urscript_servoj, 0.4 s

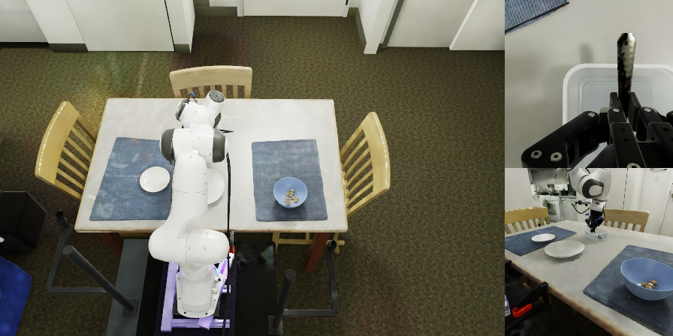R joints -2 45 5 -95 24 145 89, 696 72 40, 11 30 -95, 94 -34 0, 11. Camera -462 -212 1563, 54 1 -84, 4 -100 1
servoj([-0.0390, 0.7820, 0.0799, -1.6657, 0.4237, 2.5245, 1.5551])
rq_move(223)

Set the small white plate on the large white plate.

servoj([-0.0355, 0.7513, 0.0706, -1.6729, 0.4149, 2.4903, 1.5710])
rq_move(179)
